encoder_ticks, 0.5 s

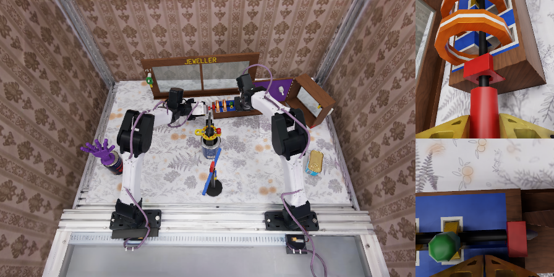R joints 18 129 104 -36 7 12, 525 -148 65, 48 4 -87, 8 -100 0, 0. L joints -20 132 87 8 37 66, 522 42 52, 42 -76 -49, -82 -9 -57, 19. Camera -172 -22 947, 50 4 -86, 2 -100 -4
2247,3511,3228,1634,2130,2188,0,1823,3554,3036,2139,2472,2803,19

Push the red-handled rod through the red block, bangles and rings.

2253,3525,3215,1604,2111,2187,0,1827,3554,3040,2134,2470,2815,0
